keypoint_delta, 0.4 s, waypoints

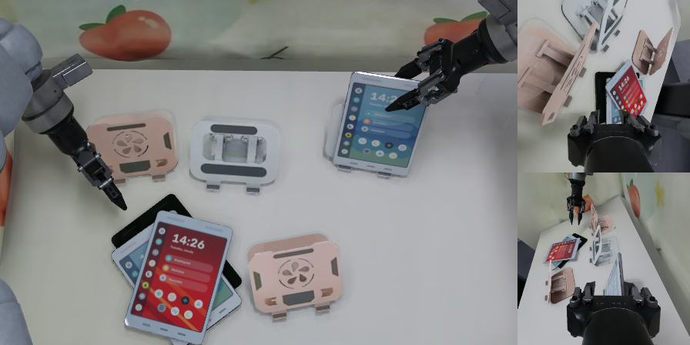R 209 1076 471, -70 70 -15, 15 35 92, 54. L -230 1181 328, 45 73 -51, 44 -68 -59, 39. Camera 1256, 0 95 30, 100 0 0

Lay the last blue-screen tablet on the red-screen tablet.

R500496499500501502499500493 L500500500502497498498503503
